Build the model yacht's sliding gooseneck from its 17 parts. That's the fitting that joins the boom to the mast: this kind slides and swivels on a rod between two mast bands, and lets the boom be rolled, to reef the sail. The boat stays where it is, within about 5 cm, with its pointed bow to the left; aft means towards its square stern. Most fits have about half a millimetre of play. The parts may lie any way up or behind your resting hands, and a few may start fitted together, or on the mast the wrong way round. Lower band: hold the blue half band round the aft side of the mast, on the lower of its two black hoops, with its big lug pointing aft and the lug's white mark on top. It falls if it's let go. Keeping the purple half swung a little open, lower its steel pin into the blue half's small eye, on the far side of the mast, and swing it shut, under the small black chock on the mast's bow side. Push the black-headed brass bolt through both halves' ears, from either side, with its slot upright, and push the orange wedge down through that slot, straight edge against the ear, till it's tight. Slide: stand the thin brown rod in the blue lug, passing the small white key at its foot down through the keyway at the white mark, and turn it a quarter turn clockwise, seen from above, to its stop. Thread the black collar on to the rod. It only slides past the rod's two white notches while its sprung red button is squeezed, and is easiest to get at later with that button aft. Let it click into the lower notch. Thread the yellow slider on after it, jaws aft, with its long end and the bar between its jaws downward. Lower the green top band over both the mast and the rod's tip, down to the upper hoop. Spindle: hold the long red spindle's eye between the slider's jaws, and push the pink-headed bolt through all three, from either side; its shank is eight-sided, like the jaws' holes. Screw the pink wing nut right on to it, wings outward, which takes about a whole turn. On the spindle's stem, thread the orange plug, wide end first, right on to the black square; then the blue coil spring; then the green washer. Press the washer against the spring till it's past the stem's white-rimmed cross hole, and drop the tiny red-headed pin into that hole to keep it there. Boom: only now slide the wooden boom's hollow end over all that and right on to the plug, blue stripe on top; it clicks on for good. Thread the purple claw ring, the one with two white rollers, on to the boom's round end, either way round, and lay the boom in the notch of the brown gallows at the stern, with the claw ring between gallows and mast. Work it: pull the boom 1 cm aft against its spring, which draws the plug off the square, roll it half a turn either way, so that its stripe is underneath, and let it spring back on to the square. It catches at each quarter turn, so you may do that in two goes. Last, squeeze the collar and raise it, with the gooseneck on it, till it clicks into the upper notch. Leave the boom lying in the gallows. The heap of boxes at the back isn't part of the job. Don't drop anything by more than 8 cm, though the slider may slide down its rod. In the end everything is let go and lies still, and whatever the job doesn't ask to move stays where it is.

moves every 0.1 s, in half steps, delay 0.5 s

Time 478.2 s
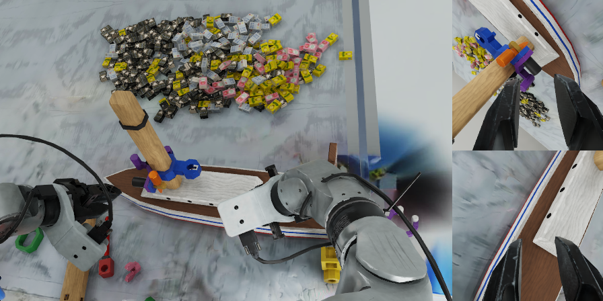C554 R476661331446580525471454584025e514601282 L428641333536581547422553468025e376588284

R574506463514470466500e530484466 L495496507
R578506465514472466500e528484464 L495496507
R579504469514474468500 L497496506
R559498485512482478500 L495496507
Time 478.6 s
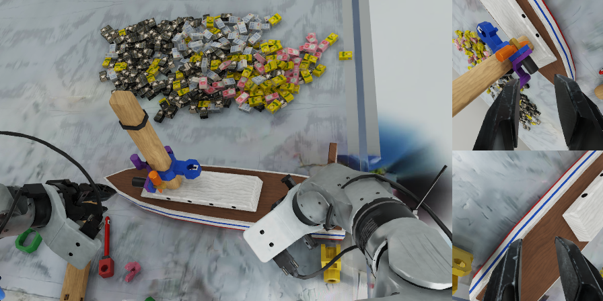C554 R488662326459588523447456572025e520598279 L427641332539580546427557462025e375587282

R558500479510482479500 L495496507
R565504472509480475500 L497496506
R559504475510484479500 L495496507
R559506475510484479500 L495496507
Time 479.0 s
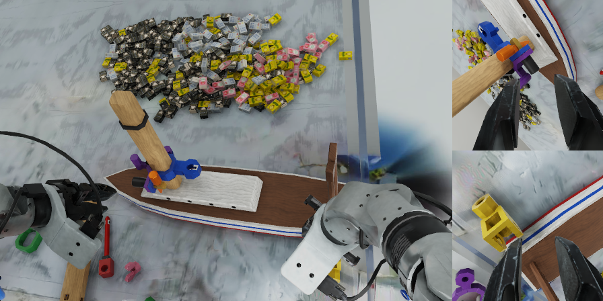C554 R501664318472593524427464558025e525594273 L427640333539579546428558462025e375587282

R569506474511482477500 L495496507
R564504478509486477500 L495496507
R564504476509484477500 L495496507
R569504474511482475500 L496498504
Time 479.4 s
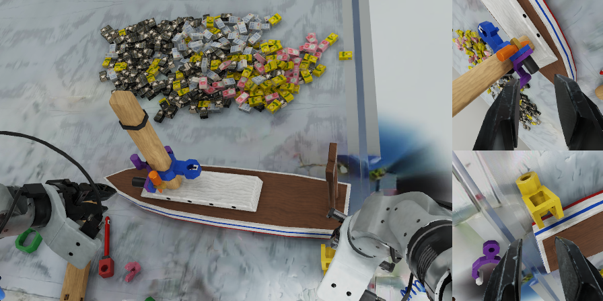C554 R511664314481595526416471546025e529590269 L427640333539579546428558462025e375587282

R566502476507486477500 L496498504
R566502476509486477500
R573504471509484475500
R567504474507486477500
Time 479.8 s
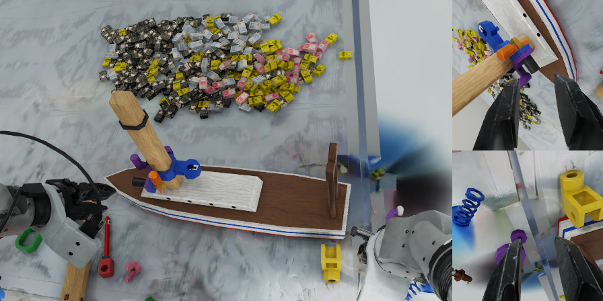C554 R519664310489595530409478535025e531588265 L427640333539579547428558462025e375587282

R568504476509484477500
R579504469509484475500
R573502469507488477500
R569500474507488477500
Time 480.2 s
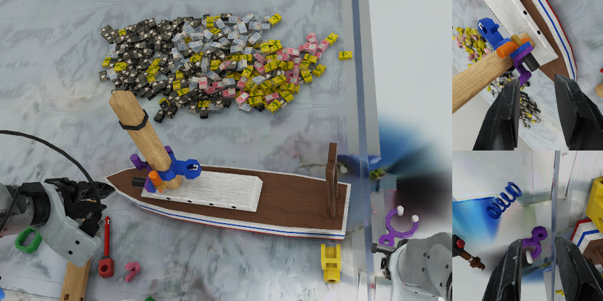C554 R528665306496594533404487525025e532586262 L427640333539579547428558462025e375587282

R567502474507488477500
R575502469507488475500
R558500477504492481500
R550500480504494483500
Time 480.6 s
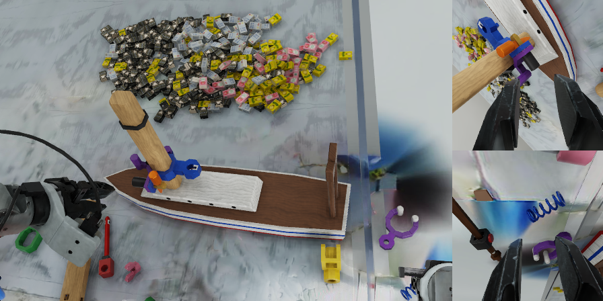C554 R537666301503592538401497514025e533585259 L427640333539579548428558462025e375587282

R544500479502494486500
R546502477502494486500
R542500479500494486500
R540500479501496488500
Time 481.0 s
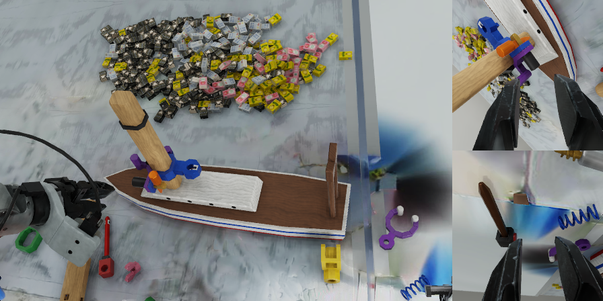C554 R545667298508590543400506507025e533585256 L427640333539579548428558462025e375587282

R536500478499498488500
R534500478499498490500
R532500480499498490500
R532500480499498490500
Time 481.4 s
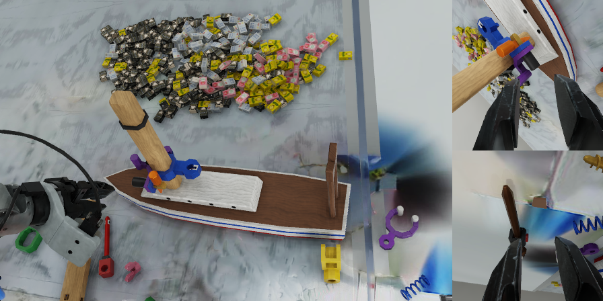C554 R549667297510588546401510503025e533586255 L427640333539579548428558462025e375587282

R532500480499498490500e501498506
R530498480497500490500e501494508
R526500479495502493500
R525498477495504493500
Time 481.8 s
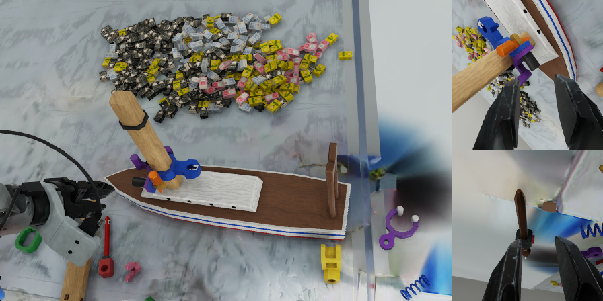C554 R552668296512587548401513501025e533587255 L427640333539579548428558462025e375587282

R526496483497502492500
R525494487499502492500
R525494487499502492500
R524496485497502492500
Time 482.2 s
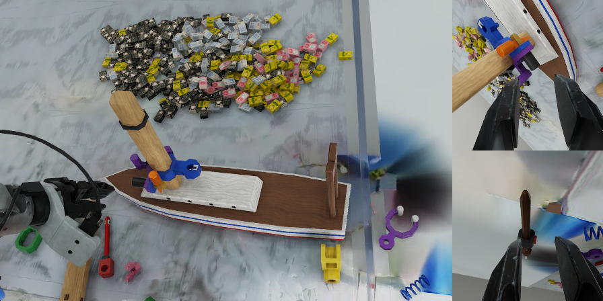C554 R552668296512587549401515498025e533587256 L427640333539579548428558462025e375587282

R524496485497502492500
R524496485497502494500
R524496485497502494500
R524496485497502492500
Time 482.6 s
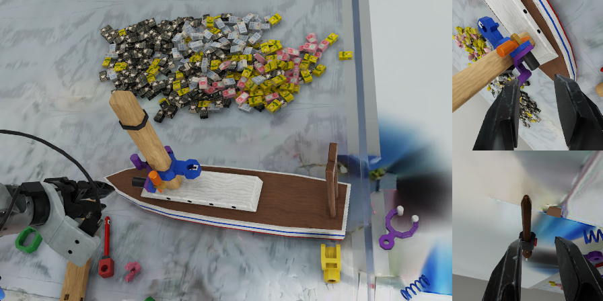C554 R553668295512587548401515498025e533587256 L427640333539579548428558462025e375587282

R522496485497502492500
R522496485497504492500
R520498486497502494500
R522496485497502494500
R522496485497502494500
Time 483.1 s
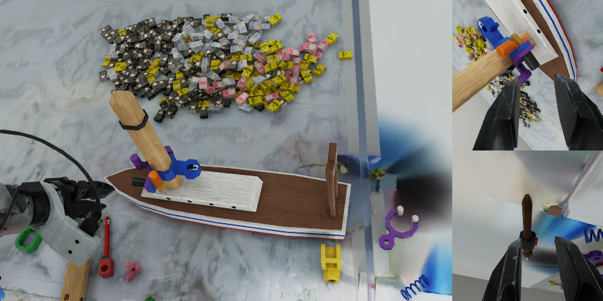C554 R553668295512587548401515498025e533587256 L427640333539579548428558462025e375587282

R522496485497502494500
R522496485497502492500
R524496485497502492500
R524496485497502492500
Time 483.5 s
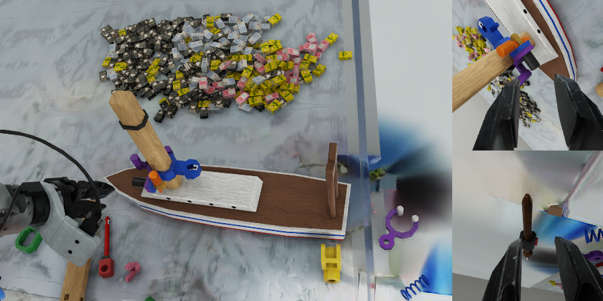C554 R553668295512587549401515498025e533587256 L427640333539579548428558462025e375587282

R522496485497502494500
R522496485497502494500
R522496485497502494500
R524496485497502492500
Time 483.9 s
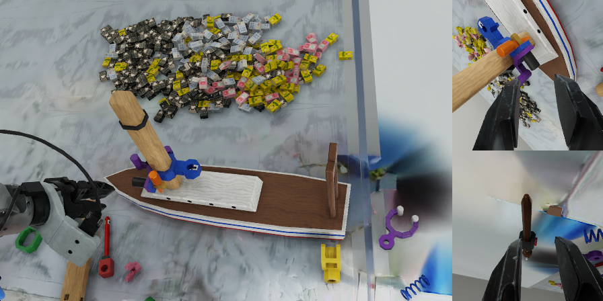C554 R553668295512587548401515498025e533587256 L427640333539579548428558462025e375587282

R524496485497504492500
R519498488497502494500
R517498488497502494500
R522498483
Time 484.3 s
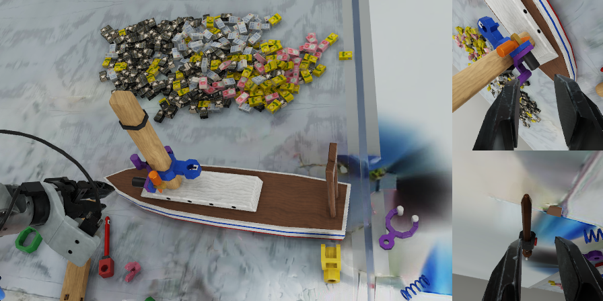C554 R553668295512587548401515498025e533587256 L427640333539579548428558462025e375587282

R526498479
R530496478
R522496483
R519498488
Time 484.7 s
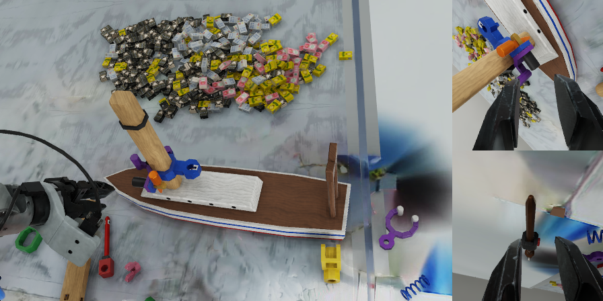C554 R554668295513587548401516498025e533587256 L427640333539579548428558462025e375587282

R515498488
R513498490
R507498495
R504500496
R504498498
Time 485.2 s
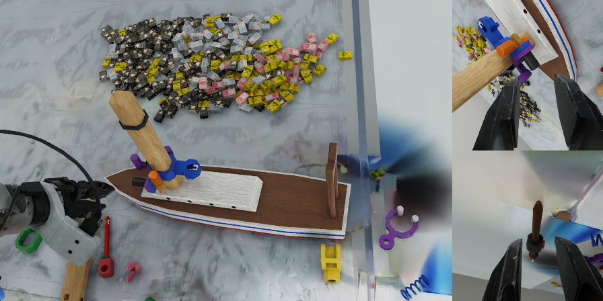C554 R556668293513587548401516498025e533587255 L427640333539579548428558462025e375587282

R506498497
R509498495
R511498493
R513498492
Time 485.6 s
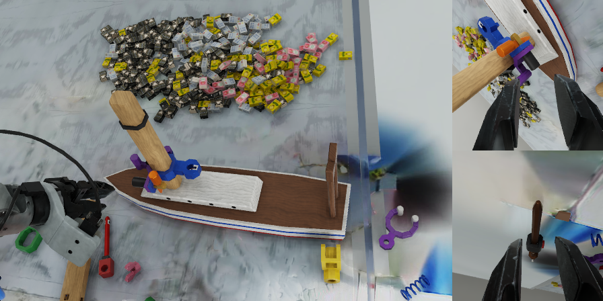C554 R555668293514587548401516499025e533587255 L427640333539579548428558462025e375587282

R511498493
R513498492
R513498490
R513498490
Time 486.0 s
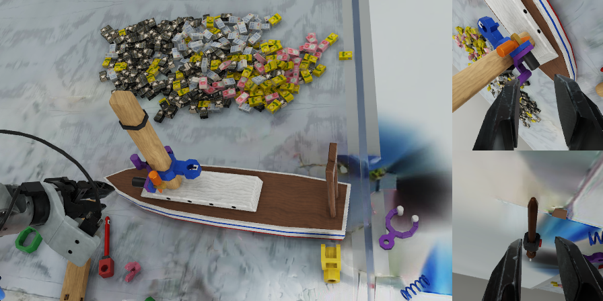C554 R554668294514587548401516499025e533587256 L427640333539579548428558462025e375587282

R513498490e501494508
R513498490e501494508
R515498488
R516498486
R517496490
R515496492
R515494492
R515494492
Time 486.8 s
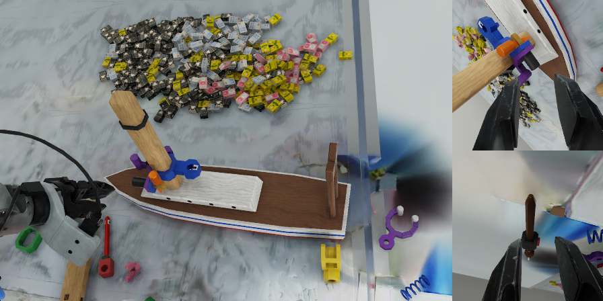C554 R554668295513587548401516498025e533587257 L427640333539579548428558462025e375587282

R515496494
R513498494
R513496492
R513498492
R513498492
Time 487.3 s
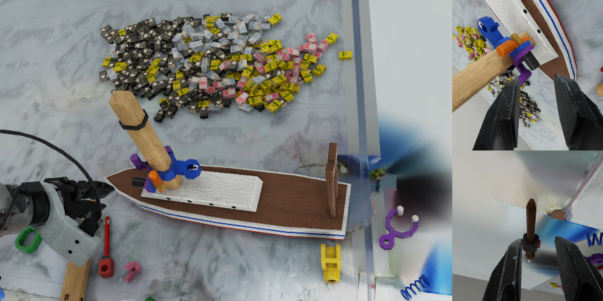C554 R554668294514587548401516499025e533587257 L427640333539579548428558462025e375587282

R513498492
R513498492
R513498492
R513498492
R513498492
R513498492
R511498493
R509498495
R505498495
R505498495
R504500496
R504500496
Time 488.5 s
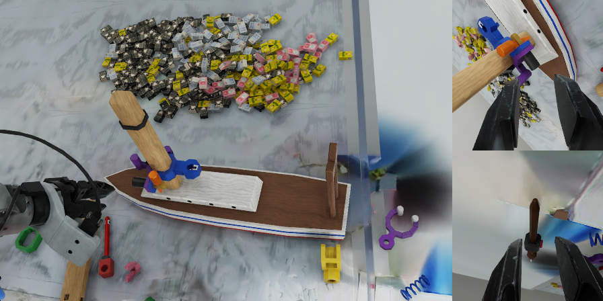C554 R555668294514587548401517499025e533586257 L427640333539579548428558462026e375587282

R502500496
R502500496
R504500496
hold
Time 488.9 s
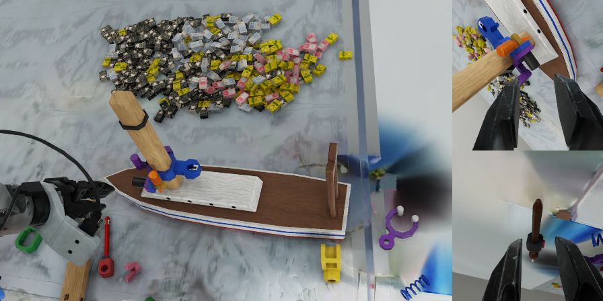C554 R555668294515587547402518499025e533587257 L427640333539579548428558462026e375587282

hold
R502500496
R502500496
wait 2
R502508502
R503518506496500500500
R505516505
R505514505
R505512505498502500500
R503516508
R503508508
R503506508
R503506508498500500500
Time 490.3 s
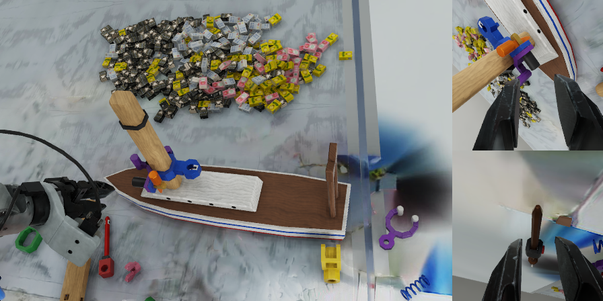C554 R556670294515587546402518499025e532589258 L427640333539579548428558462026e375587282

R503510508
R503512508
R503510506
R503504506
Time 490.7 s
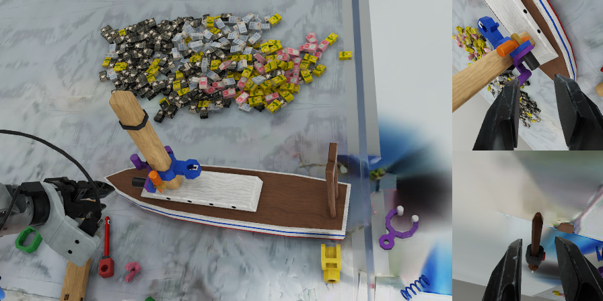C554 R556672294515588545402517499025e531591259 L427640333539579548428558462026e375587282

R503500506
R500498504
R500500504
R498500504
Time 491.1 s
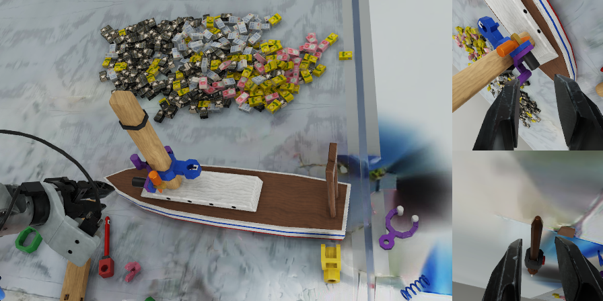C554 R556674295515588544401517499025e530593259 L427640333539579548428558462026e375587282

R498500504
R498500504
R498500504
R498500504
R498500504
R498500504
R498500504
R500498504
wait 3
R500504504498502502500
R501508506
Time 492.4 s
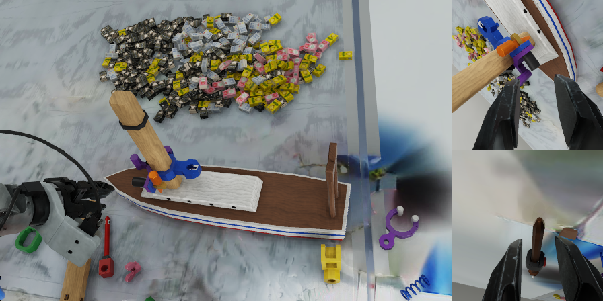C554 R556674295515588544402517499025e530594260 L427640333539579548428558462026e375587282

R502508504
R504508504
R505508505
R503508506
R505506505
R505508505
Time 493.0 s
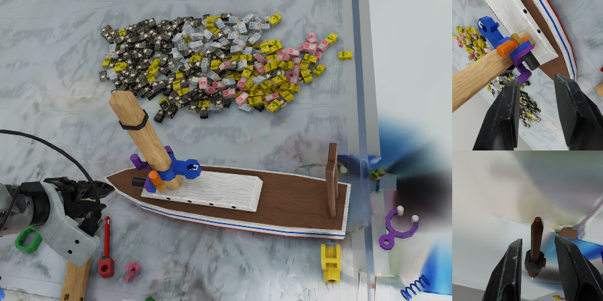C554 R556675296514589544401516499025e529595261 L427640333539579548428558462026e375587282

R504508504
R506504503
R506500501
hold
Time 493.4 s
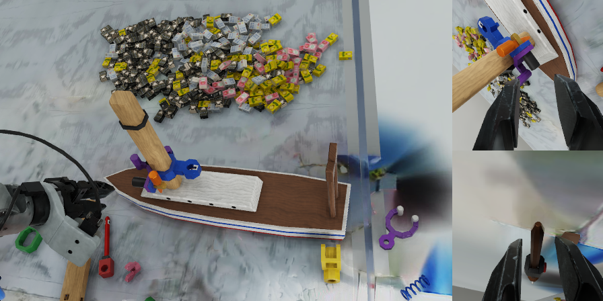C554 R556677297514589543401516499025e528597262 L427640333539579548428558462026e375587282

hold
hold
hold
R500500500500500500475
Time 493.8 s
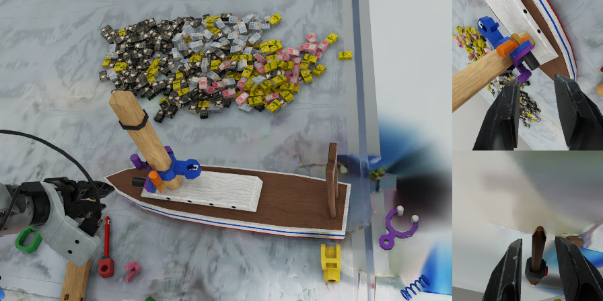C554 R557678297514589543401516500025e527599262 L427640333539579548428558462026e375587282

R498500500500500500475
R498500500500500500487
R500500500500500500490
R500498500500500500490
R500498500500500500490
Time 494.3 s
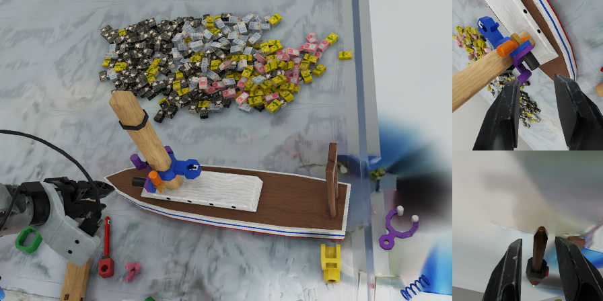C554 R557678297515589543401516500019e526599262 L427640333539579548428558462026e375587282

hold
hold
hold
hold
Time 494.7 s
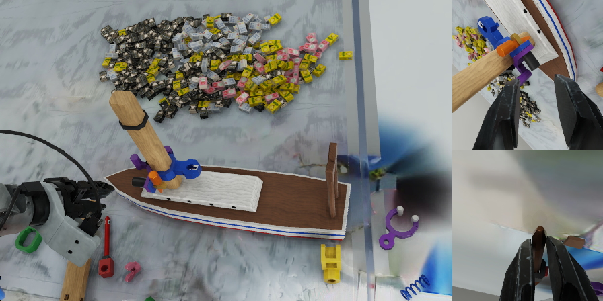C554 R557678298515589543401516500010e526599262 L427640333539579548428558462026e375587282

hold
R498478504502502502490 L506498499495496493500
R497454508 L512494499492490487500
R485442530513510509490 L514492498490486481500
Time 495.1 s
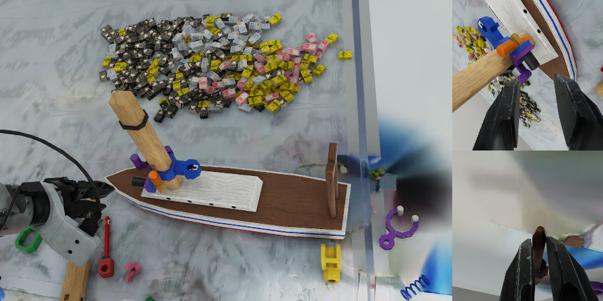C554 R557678297514589543401516500010e527599262 L427640333539579548428558462026e375587282

R463448549522516518490 L516490496491486479500
R463466545520516518490 L513492494494492483500
R470460550522518516490 L514492496494492485500
R470454556524520517490 L514492496492490483500
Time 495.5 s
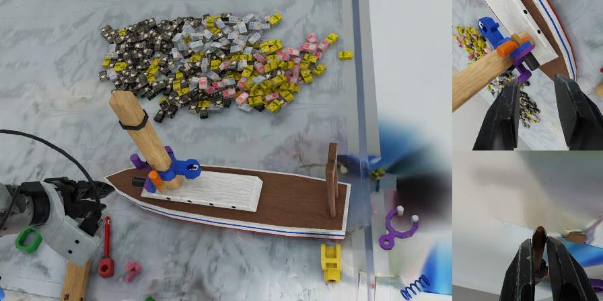C554 R558675298516589544401517501010e528597262 L427640333539579547429559461026e375587282

R475458547522518516490 L512494497492490485500
R472456550522520518490 L515494494492490483500
R472448556524522519490 L516492496492490483500
R477456547522518516490 L514492496494492485500
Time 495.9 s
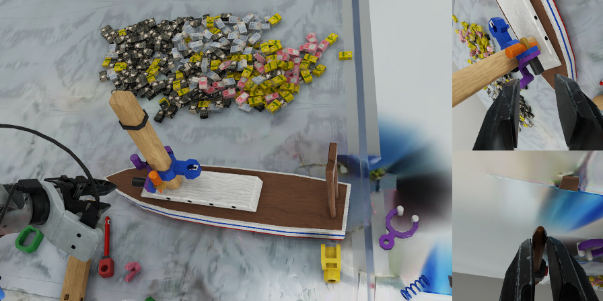C554 R555667304514585551401510510010e532588260 L429639333544577547438563453026e375587282

R476454549522518520490 L514492496492490485500
R474448555525522521490 L515492494492488481500
R473436564529528527490 L517490492489486477500
R470434566530530529490 L517488494489486477500
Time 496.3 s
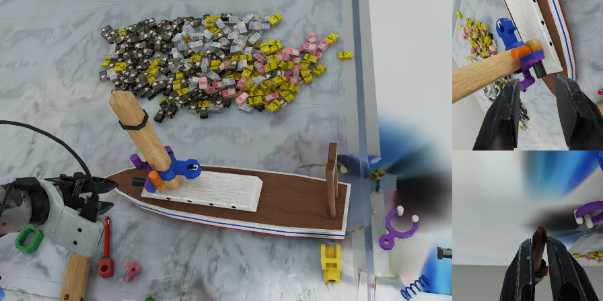C554 R551660311514580559403500522010e533584260 L430638333547575547447566447026e375588281

R467434564530530531490 L519488494489486477500
R469434562528530531490 L519488494491486477500
R469436560526530531490 L517488494491486477500
R471438558526530531490 L517486494491486477500
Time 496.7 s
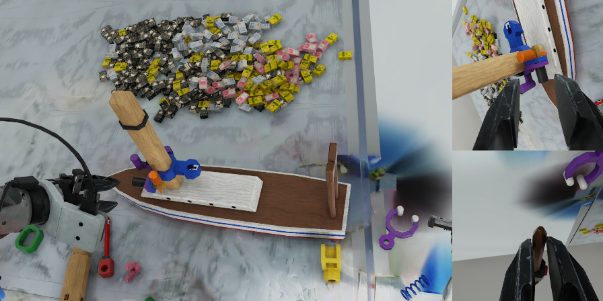C554 R548653318514574565407487535010e533582260 L432636333550572547457568441026e375589281

R468440556524530533490 L519488494489486477500
R468442554524530535490 L519488494489486477500
R464446551523528538490 L517488494489486477500
R463450549521528538490 L517488492489488477500
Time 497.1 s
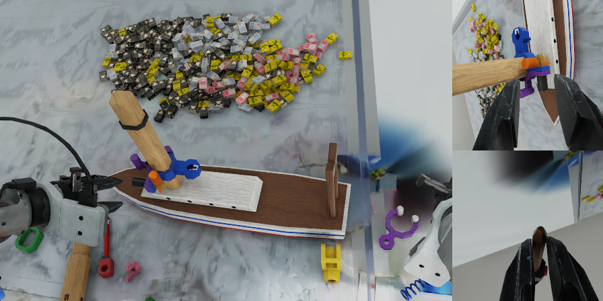C554 R544644326516568572419468548010e534580260 L434635332555568548471569434026e375590280

R461452547519526538490 L517488492489488477500
R459454545519526538490 L517488494491486477500
R459458543517526540490 L517488494491486477500
R459460541515524541490 L517488494489486477500
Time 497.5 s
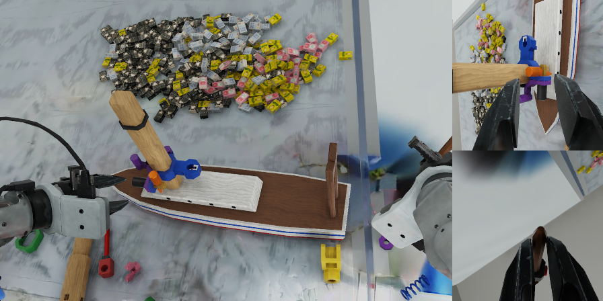C554 R540637333518563575436449558010e534580261 L437633331559564549486568428026e375591279

R454462540513522543490 L517486494489486477500
R454462536513522543490e490530515 L517488492489486477500
R448466534511520545490e488534518 L519488492489488477500
R448464534511520543490 L519488494491488477500
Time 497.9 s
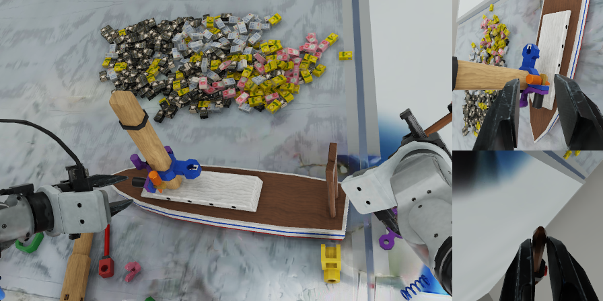C554 R535632339518562576459434564010e533581263 L439631331563559551500565424026e375593278

R447466530509518543490 L517488494491488477500
R443468529507516545490 L517490492489486479500
R437470528505514546490 L517488494489486479500
R433470526506512548490 L519488494489486477500
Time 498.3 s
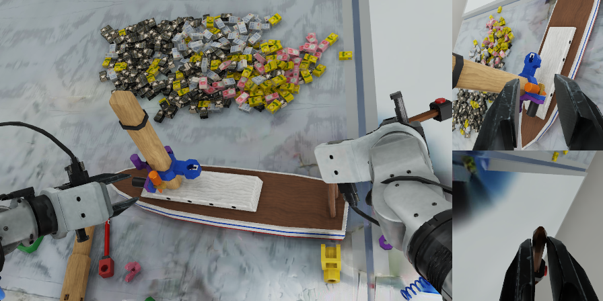C554 R528630343514564575486426566010e531585266 L441630330565554554515560421026e376595276

R430470522504510548490 L517490494489488477500
R428470521504508548490 L519490492489488477500
R424466519502504548490 L519490494489488479500
R421466517502502548490 L519490494489488479500
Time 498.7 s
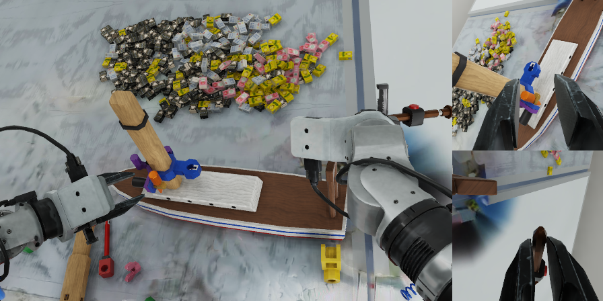C554 R519629346507567574513426566010e529590269 L444628330567548557529553420026e377599275

R419464514500500548490 L519492494489488479500
R417464510500498548490 L519490494489488477500
R414460504499496546490 L521492493489488477500
R414458502499494546490 L521490493489488477500
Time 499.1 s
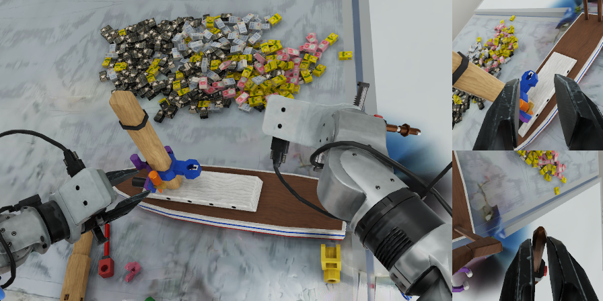C554 R508629348493570571537435567010e526594273 L446626330568543560542544421026e378602274

R413456496497490547490 L521492493489488479500
R415454494498488549490 L521492493489488479500
R414450488497486547490e469526510 L524492495489488479500
R414448484497486547490e467528508 L524492495489488477500
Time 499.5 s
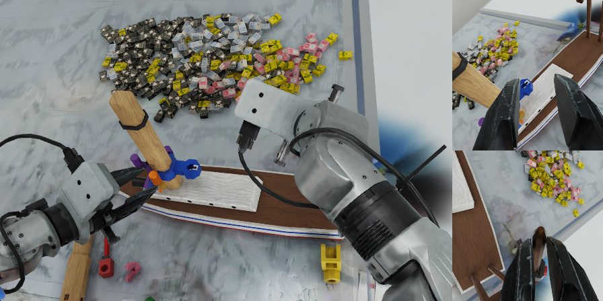C554 R495627349475569568553452569010e522598276 L449625330567538563554534423026e381607273

R425450479497486543490 L524492495491490479500
R441454479498486536490 L522492495492492481500
R447458480500486530490 L517496494492494485500
R462466488502490520490 L513500492493498491500
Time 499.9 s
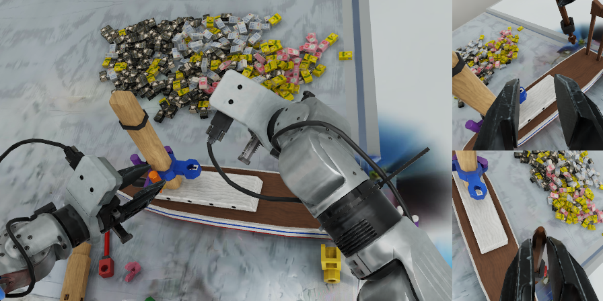C554 R481624347455564562560471574010e518601278 L452623331566533567564523426026e385611272

R468468488504492516490 L511500493495498493500
R472470487504492516490 L513502492495498493500
R470468487504492518490 L515500492495498493500
R475470489504492516490 L513502492495500493500
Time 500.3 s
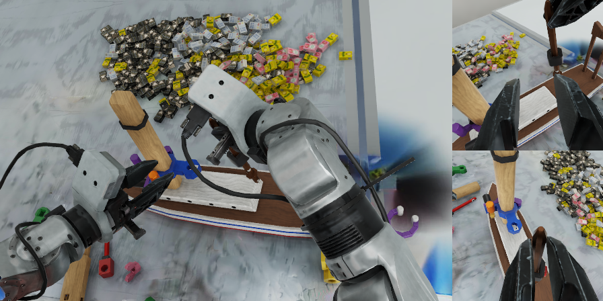C554 R470619343437555555559489580010e514605278 L455621331564529571571512431026e389615272

R477472491506492513490 L513502490495500495500
R479474492505494509490 L513500490497500494500
R481474492505494509490 L513498490497502494500
R481474492505494509490 L513500490497502494500e498498504
